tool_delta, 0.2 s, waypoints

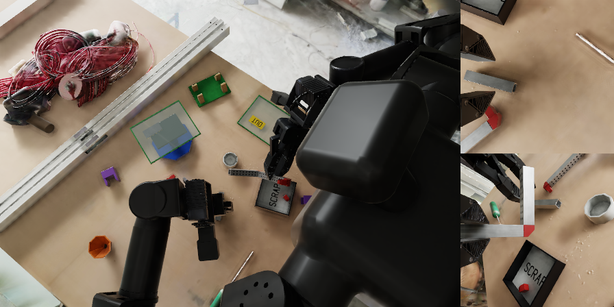R 119 795 167, -29 68 -67, 91 42 4, 18. L -33 895 79, 16 99 3, -98 16 -11, 41. Camera 964, 0 96 27, 100 0 0

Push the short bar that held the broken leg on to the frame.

R501501501500500501482 L492502504493501509501
